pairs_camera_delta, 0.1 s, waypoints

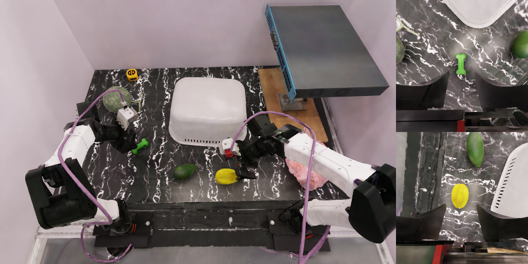R 129 127 790, -66 49 57, -18 -84 51, 82. L -265 28 869, 54 -2 84, 66 64 -40, 66. Camera 852, -2 -50 -86

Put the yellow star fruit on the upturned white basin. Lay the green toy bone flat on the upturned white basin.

R: position x=-10 y=+17 z=+19 rotation rx=-0.2 ry=-0.2 rz=-0.4 grip=+1 | L: position x=+6 y=+7 z=+25 rotation rx=-0.1 ry=+0.5 rz=-0.2 grip=+1
